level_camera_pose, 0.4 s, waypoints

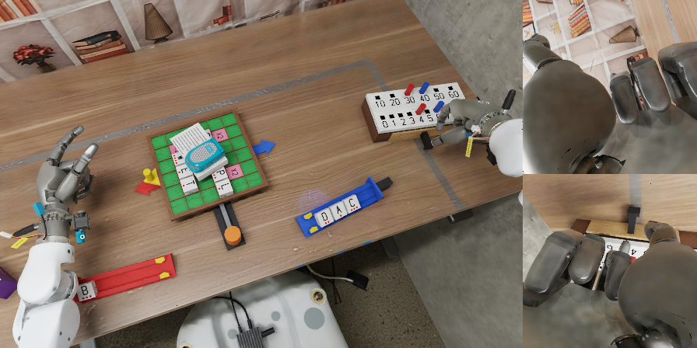R 407 694 437, -1 100 1, -48 0 -88, 29, tips -62 -144 230, -59 -182 231, -30 -138 133, -6 -138 135, 8 -150 123. L -345 633 377, 72 -9 69, -57 48 66, 94, tips -80 113 220, -84 227 218, -35 150 122, -17 156 123, 5 158 114. Camera 783, 0 90 44, 100 0 0
R602673359499600501452500412029t500500500i500500500m500500500r500500500l500500500 L414658344572491569443548566094t500500500i500500500m500500500r500500500l500500500

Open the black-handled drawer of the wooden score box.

R604678361500600500452500412030
